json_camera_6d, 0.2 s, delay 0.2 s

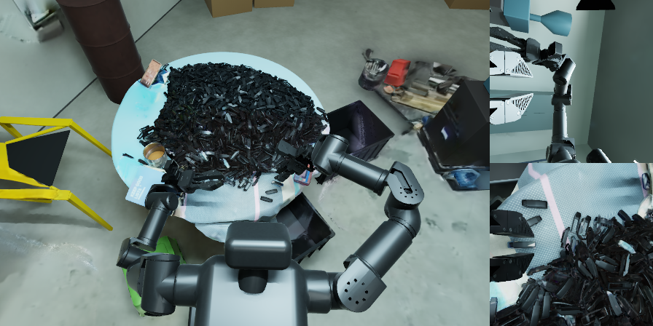R 149 54 1252, -41 37 83, 30 -80 51, 25. L -94 64 1095, 91 -8 -40, -18 79 -59, 25. Camera 1174, 2 -53 -85
{"right": {"position": [0.149, 0.054, 1.252], "rotation": [-0.858, -0.464, -0.221, 0.304, -0.805, 0.509], "gripper": 0.025}, "left": {"position": [-0.094, 0.064, 1.095], "rotation": [-0.362, -0.608, -0.706, -0.181, 0.789, -0.587], "gripper": 0.025}}

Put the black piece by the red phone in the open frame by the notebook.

{"done": true}
